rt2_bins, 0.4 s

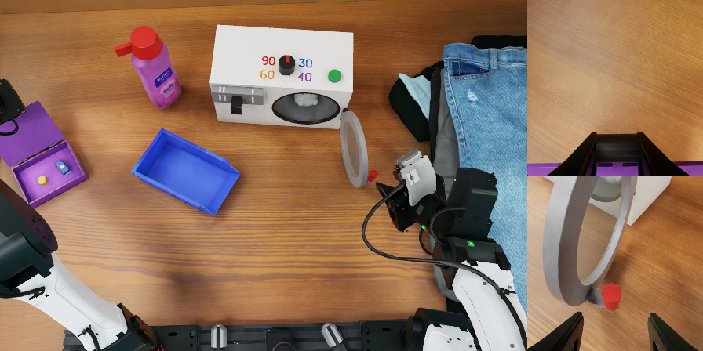R 284 -210 104, 70 40 -60, 50 -87 1, 40. L 446 530 118, 47 28 -84, 50 -86 0, 24. Camera 28 28 894, 33 -1 -95, -2 -100 0

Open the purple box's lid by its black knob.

0 133 125 124 129 126 131 148 128 128 128 128 128 128 207
